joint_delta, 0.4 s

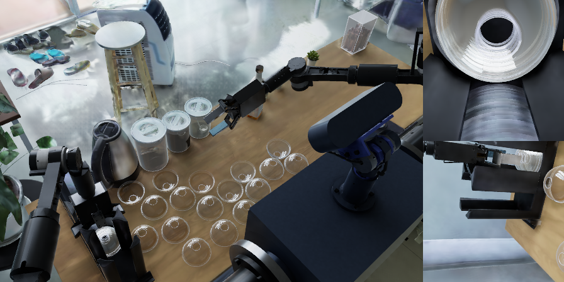R joints -17 35 -82 160 52 -16, 501 -87 304, 12 94 -32, 15 -34 -93, 83. L joints 6 55 -65 95 -85 -27, 506 318 103, 1 3 -100, 7 100 3, 82. Camera -120 393 1114, 53 -42 -74, -62 -79 0

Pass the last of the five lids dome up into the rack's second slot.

R500500500500500500501 L476499498486478497502
